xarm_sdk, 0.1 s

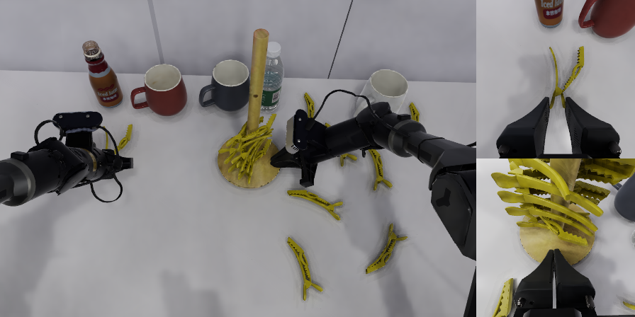R 416 -82 23, 7 72 -69, 100 -7 3, 0. L 387 268 41, 53 6 -85, 9 -100 -1, 23. Camera 1 4 695, 53 0 -85, 2 -100 2
right.set_servo_cartesian([416.0, -81.5, 23.0, 177.5, -46.1, 87.8])
right.set_gripper_position(0)
left.set_servo_cartesian([386.9, 268.3, 41.2, -179.2, -32.1, 4.8])
left.set_gripper_position(193)

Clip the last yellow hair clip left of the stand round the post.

right.set_servo_cartesian([411.1, -86.5, 7.2, 179.4, -44.5, 86.5])
left.set_servo_cartesian([368.1, 220.1, 95.8, -179.6, -32.1, -0.5])
left.set_gripper_position(0)
